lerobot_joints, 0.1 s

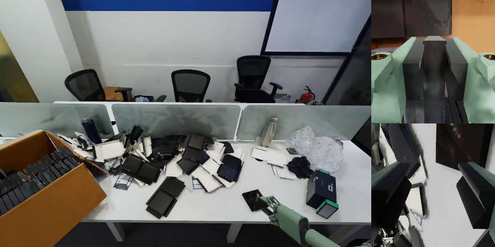R joints 70 -75 -89 -111 22 33 94, 483 -358 100, 79 23 -57, -55 -16 -82, 39. L joints 45 36 -79 -43 -48 91 -39, 598 908 248, 10 14 -99, 83 -56 0, 14. Torso joints 666. Base. Camera 99 -1 821, 82 0 -58, 1 -100 0
{"right_j1.pos": 70.3, "right_j2.pos": -74.5, "right_j3.pos": -88.9, "right_j4.pos": -111.3, "right_j5.pos": 21.5, "right_j6.pos": 32.7, "right_j7.pos": 94.3, "right_grip.pos": 51, "left_j1.pos": 44.6, "left_j2.pos": 35.8, "left_j3.pos": -79.3, "left_j4.pos": -43.0, "left_j5.pos": -48.4, "left_j6.pos": 91.3, "left_j7.pos": -39.3, "left_grip.pos": 19, "t1.pos": 666.4, "forward.pos": 0.0, "left.pos": 0.0, "turn_left.pos": 0.0}

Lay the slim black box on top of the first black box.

{"right_j1.pos": 72.8, "right_j2.pos": -75.4, "right_j3.pos": -89.3, "right_j4.pos": -113.7, "right_j5.pos": 21.5, "right_j6.pos": 36.8, "right_j7.pos": 93.7, "right_grip.pos": 53, "left_j1.pos": 38.5, "left_j2.pos": 33.2, "left_j3.pos": -77.3, "left_j4.pos": -44.1, "left_j5.pos": -48.5, "left_j6.pos": 97.5, "left_j7.pos": -39.3, "left_grip.pos": 14, "t1.pos": 666.4, "forward.pos": 0.0, "left.pos": 0.0, "turn_left.pos": 0.0}
